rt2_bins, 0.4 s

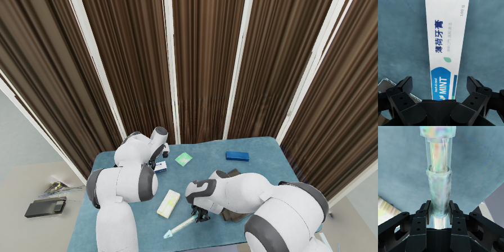R 305 4 75, -21 38 -90, -87 -49 0, 26. L 636 288 90, 1 36 -93, -96 -26 -11, 85. Camera -77 33 1138, 71 -1 -71, -3 -100 -1

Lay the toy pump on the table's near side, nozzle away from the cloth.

0 107 141 116 127 128 74 224 128 128 128 128 128 128 0
